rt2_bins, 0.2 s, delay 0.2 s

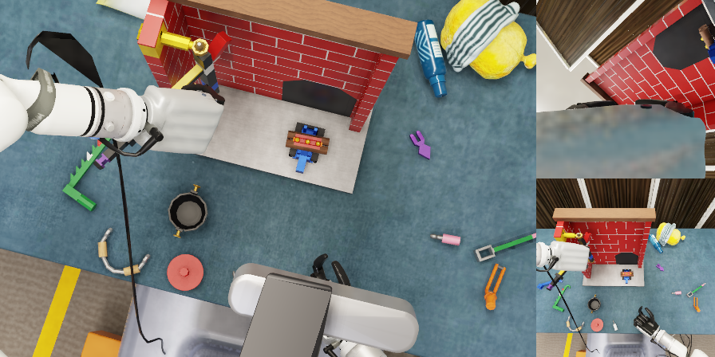R 296 -104 114, 88 9 47, 31 64 -70, 22, tips -13 78 128, -11 123 133, -17 90 80, -35 89 75, -54 94 72. L 420 168 399, 16 35 -92, 2 -94 -35, 23, tips 20 72 129, 23 119 134, 24 86 78, 40 87 71, 58 93 65. Camera 195 -17 1360, 17 4 -98, 21 -98 0

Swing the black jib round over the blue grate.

0 128 128 128 128 128 128 186 128 128 128 128 128 128 128 128 128 128 128 128 128 128 128 115 146 123 109 136 114 182 128 128 128 128 128 128 128 128 128 128 128 128 128 128 128
